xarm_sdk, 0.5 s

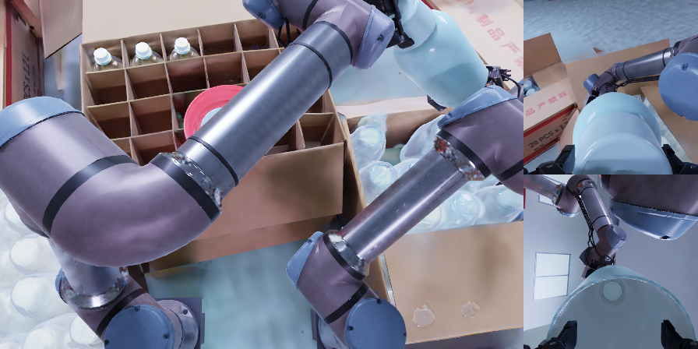R 510 -438 643, 10 72 69, -9 -68 73, 85. L 528 -295 774, -9 -73 -67, -97 22 -10, 88. Camera 36 -1 1291, 36 -2 -93, -3 -100 1
right.set_servo_cartesian([510.5, -438.3, 643.1, 46.7, -0.3, 172.2])
right.set_gripper_position(828)
left.set_servo_cartesian([528.2, -295.0, 774.3, -171.4, -47.0, -108.9])
left.set_gripper_position(850)

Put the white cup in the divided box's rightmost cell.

right.set_servo_cartesian([510.5, -438.2, 643.0, 46.7, -0.3, 172.2])
right.set_gripper_position(850)
left.set_servo_cartesian([528.7, -298.5, 770.6, -137.2, -22.4, -164.6])
left.set_gripper_position(627)
